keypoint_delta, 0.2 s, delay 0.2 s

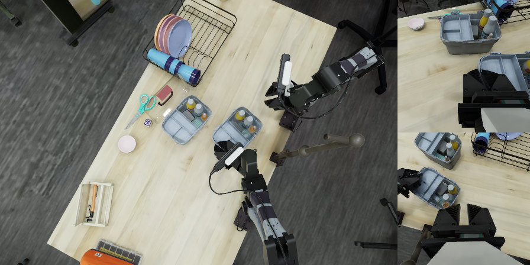R 264 1029 336, -63 77 12, 19 0 98, 20. L 75 1153 165, -59 51 62, 73 1 69, 5. Camera 1244, -1 98 19, 100 1 0

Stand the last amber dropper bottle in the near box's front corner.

R501500500501501503499501494 L500500500496500497503500503
